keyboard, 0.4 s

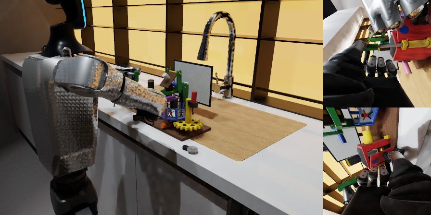R -95 314 912, 61 76 21, 27 5 -96, 14, tips -4 -81 140, -3 -111 141, 3 -82 91, 19 -84 92, 32 -91 85. L -91 206 960, 62 -27 -74, 76 -1 65, 12, tips -1 89 135, 0 117 137, 6 89 85, 19 95 85, 32 100 78. Camera 378, 0 33 94, 100 0 0

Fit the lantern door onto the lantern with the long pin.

R> x14 L> f3 x12
